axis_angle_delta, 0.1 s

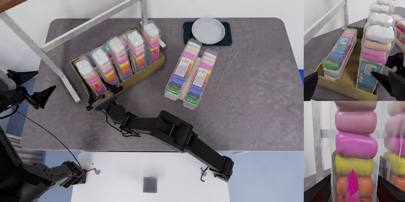R 364 213 160, 83 53 17, 54 -84 1, 55. L 314 348 298, 69 -60 -40, -65 -76 0, 88. Camera 10 -20 868, 35 0 -94, -4 -100 -1

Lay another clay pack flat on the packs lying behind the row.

right position: 0.0 -0.1 0.7; rotation: 0.81 -0.56 -0.15 1.6; gripper: 5.5
left position: 0.0 0.0 0.0
